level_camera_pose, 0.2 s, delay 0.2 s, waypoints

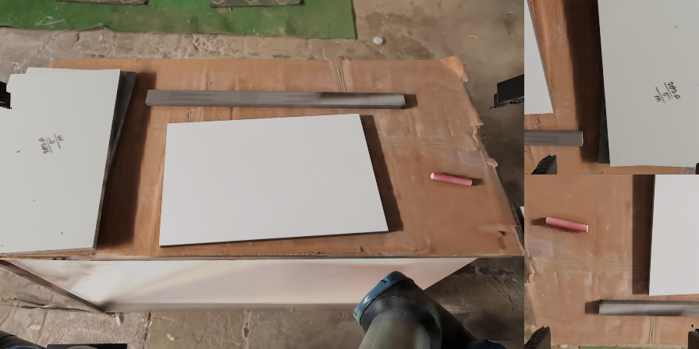R 397 430 373, -1 88 47, -100 0 -2, 88. L -424 433 373, -2 88 47, -100 -2 0, 88. Camera 859, 0 87 49, 100 -1 0
R599607343499588547400500498088 L394608343498588547400498500088

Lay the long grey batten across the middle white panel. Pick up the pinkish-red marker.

R600613345496594534401500489074 L400612348495590544400499491075
